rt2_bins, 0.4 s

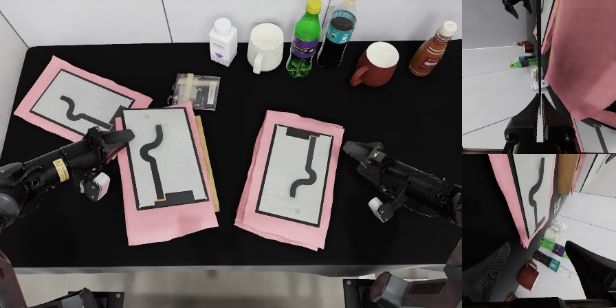R 286 -278 91, 63 62 -47, 15 50 85, 100. L 323 203 163, 54 -76 -35, -11 35 -93, 3. Camera -11 -3 857, 39 0 -92, -4 -100 -1

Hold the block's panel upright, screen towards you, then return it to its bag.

0 128 128 128 128 128 128 0 127 131 108 134 127 125 210
